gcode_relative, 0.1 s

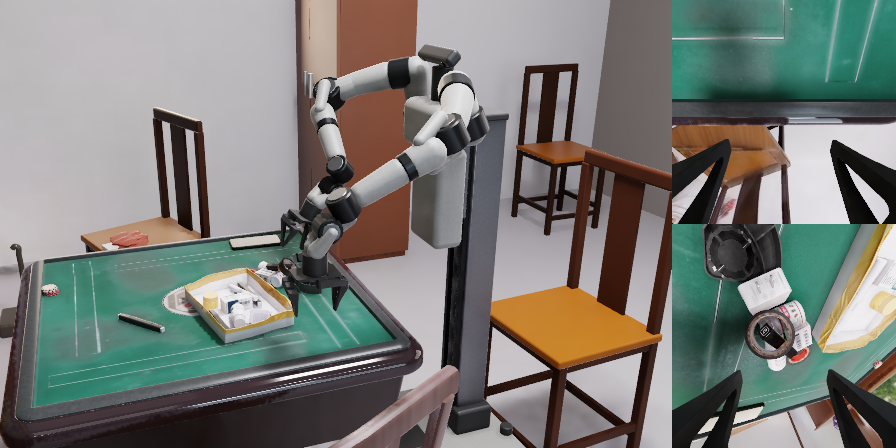R 405 -45 115, 46 -9 -88, 83 40 39, 75. L 474 377 128, 0 0 -100, -100 0 0, 89. Camera 890 1712 840, -31 -89 -34, -94 33 0

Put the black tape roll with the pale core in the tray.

T1 G91 G1 X2.7 Y-2.6 Z-11.2 A-0.2 B-0.3 C-0.3 S76.0
T2 G91 G1 X0.0 Y0.0 Z0.0 A0.0 B0.0 C0.0 S90.0
